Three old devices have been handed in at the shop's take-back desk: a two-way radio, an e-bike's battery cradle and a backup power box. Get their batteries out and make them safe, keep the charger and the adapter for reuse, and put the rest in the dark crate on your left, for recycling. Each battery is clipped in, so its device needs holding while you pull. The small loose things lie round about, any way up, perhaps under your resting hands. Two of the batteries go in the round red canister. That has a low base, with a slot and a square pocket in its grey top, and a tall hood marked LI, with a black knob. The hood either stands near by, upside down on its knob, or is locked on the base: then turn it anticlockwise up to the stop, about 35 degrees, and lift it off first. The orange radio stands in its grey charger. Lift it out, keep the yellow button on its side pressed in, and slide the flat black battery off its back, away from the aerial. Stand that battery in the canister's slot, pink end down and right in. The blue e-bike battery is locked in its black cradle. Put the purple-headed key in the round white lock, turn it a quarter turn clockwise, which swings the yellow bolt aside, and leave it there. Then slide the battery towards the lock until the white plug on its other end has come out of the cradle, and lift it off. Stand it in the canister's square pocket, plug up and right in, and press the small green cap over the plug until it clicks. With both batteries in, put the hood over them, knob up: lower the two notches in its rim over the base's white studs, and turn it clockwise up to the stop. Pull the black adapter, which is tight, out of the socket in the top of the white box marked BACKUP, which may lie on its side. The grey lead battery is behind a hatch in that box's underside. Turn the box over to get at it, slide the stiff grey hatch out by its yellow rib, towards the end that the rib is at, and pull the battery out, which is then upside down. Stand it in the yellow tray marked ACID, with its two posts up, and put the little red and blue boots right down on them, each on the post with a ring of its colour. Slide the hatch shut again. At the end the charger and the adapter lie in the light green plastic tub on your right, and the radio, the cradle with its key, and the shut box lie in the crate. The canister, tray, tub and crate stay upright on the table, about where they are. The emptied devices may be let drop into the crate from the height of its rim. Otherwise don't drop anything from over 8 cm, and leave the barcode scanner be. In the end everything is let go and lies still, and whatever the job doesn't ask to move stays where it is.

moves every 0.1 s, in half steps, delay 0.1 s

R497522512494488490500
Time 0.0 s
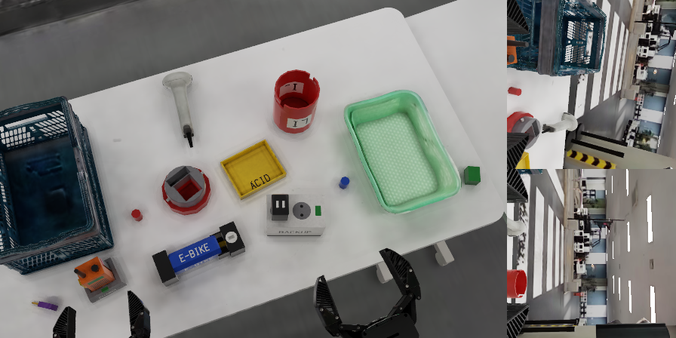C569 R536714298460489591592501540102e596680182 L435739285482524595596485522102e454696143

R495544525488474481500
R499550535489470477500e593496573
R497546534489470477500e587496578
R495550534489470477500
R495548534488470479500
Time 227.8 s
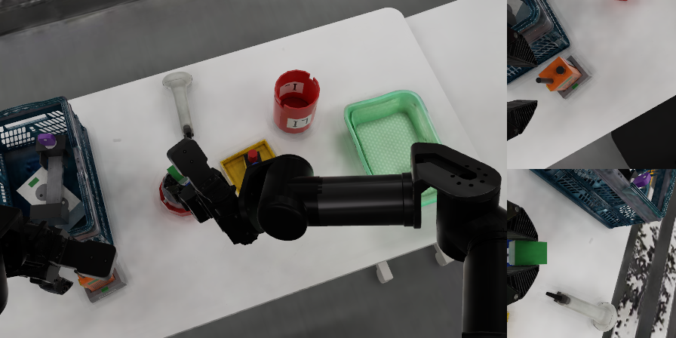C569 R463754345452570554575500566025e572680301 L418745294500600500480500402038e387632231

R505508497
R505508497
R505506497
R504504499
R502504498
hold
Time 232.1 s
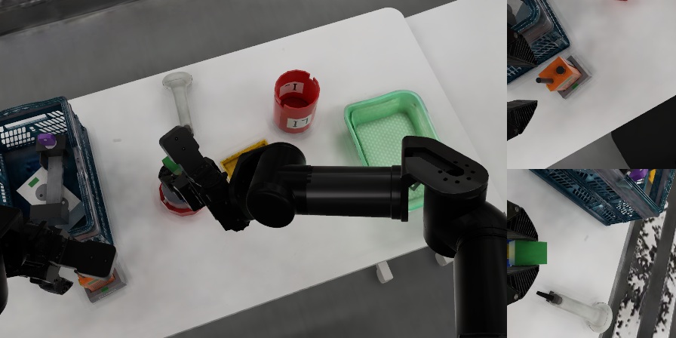C569 R460755350453571553575500566025e567679302 L418745294500600500480500402038e387632231

R492486507
R494486507
R494486507
R497490505
R498494502
hold
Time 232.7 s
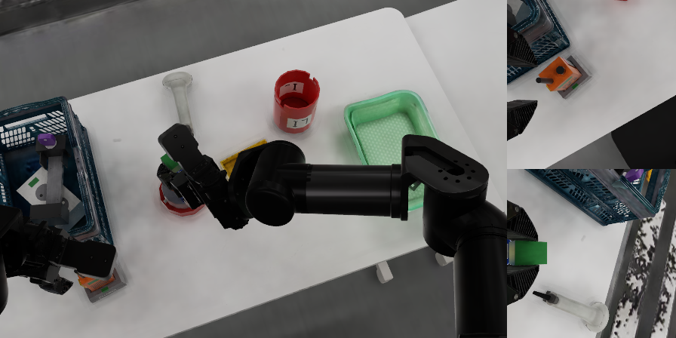C569 R459754350453570553575500566025e567679303 L418745294500600500480500402038e387632231

hold
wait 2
R510500492
R516502485
R518506481
R514508481
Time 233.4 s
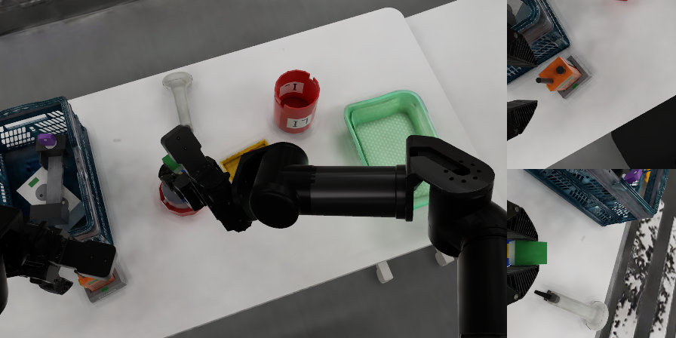C569 R461753348452570554575500566025e569679302 L418745294500600500480500402038e387632231

R511508486
R511510488
R511514488
R513516486
R511516486
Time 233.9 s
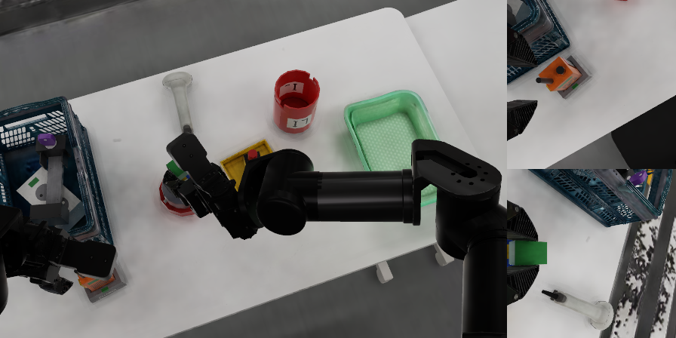C569 R463754346452570553575500566025e572679302 L418745294500600500480500402038e387632231

R508512491
R505510495
R505506497
R505506497
R503506497
R503506497
R502506498
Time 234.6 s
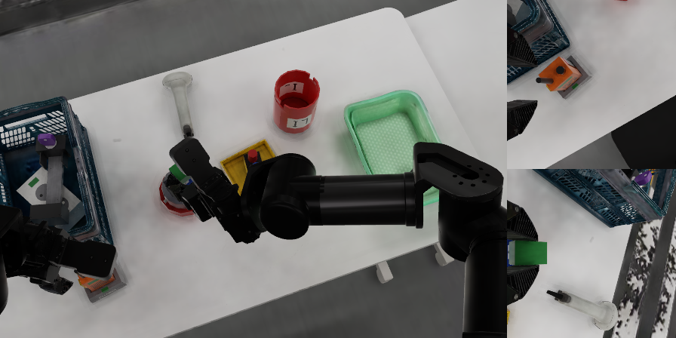C569 R464755345452570553575500566025e573680301 L418745294500600500480500402038e387632231

hold
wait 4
R500502500
R500504498
R498506498
R498506500
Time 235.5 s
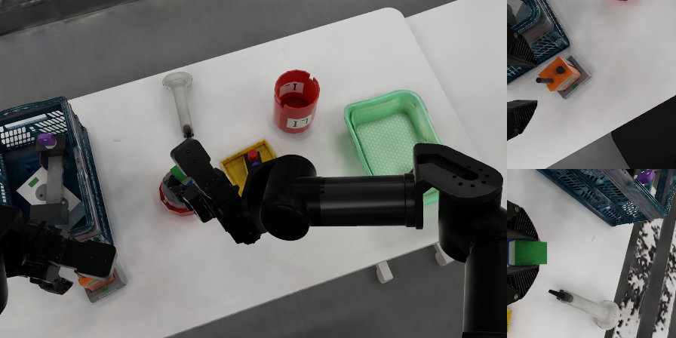C569 R464756345453570553575500566025e572680301 L418745294500600500480500402038e387632231

R498506500
R498508498
R497510497
R497508495
R499508494
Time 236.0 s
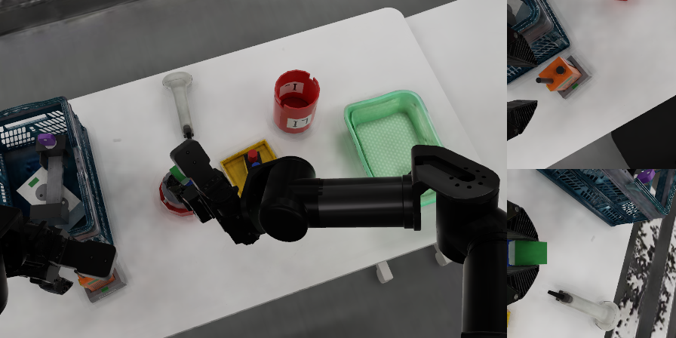C569 R463757345452569554575500566025e572680301 L418745294500600500480500402038e387632231

R501508494
R501508494
R501508494
R501508494
R503508495
R503508495
R503508495
R503508495
R503508495
R503508495
R503508495
R501490496
R500472498
R492472509
R484476527
R482486525
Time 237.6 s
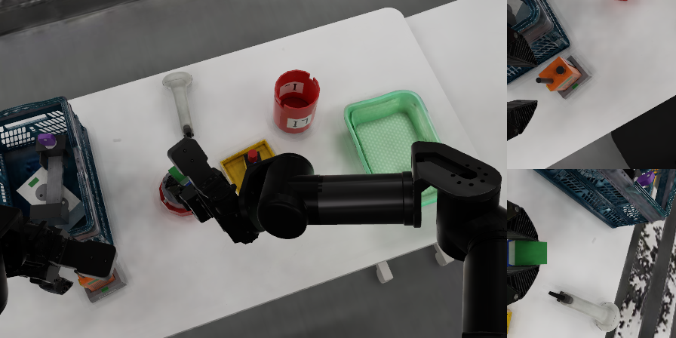C569 R462755346453571553575500566025e571679302 L418745294500600500480500402038e387632231

R487488522
R488488520
R488488520
R486488519
R486488519
